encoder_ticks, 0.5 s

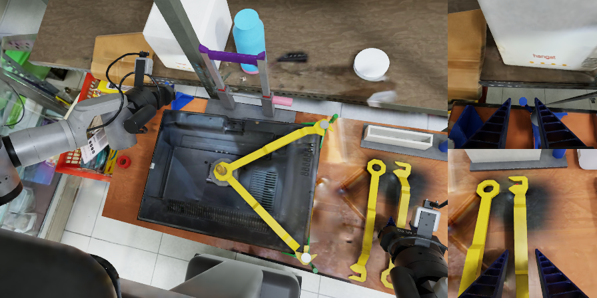R joints 21 -72 27 -106 6 19 -13, 244 -439 30, 61 -3 -79, -5 -100 0, 43. L joints -51 48 -74 -76 10 39 4, 538 239 51, 71 1 -70, 2 -100 0, 38. Camera 179 -173 854, 22 23 -95, 18 -96 -20
2289,1231,2360,837,2112,2268,1899,43,1465,2592,1203,1179,2167,2494,2089,38

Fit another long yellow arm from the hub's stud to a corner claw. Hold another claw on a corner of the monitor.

2289,1231,2361,840,2111,2259,1900,0,1464,2592,1202,1179,2167,2493,2089,0
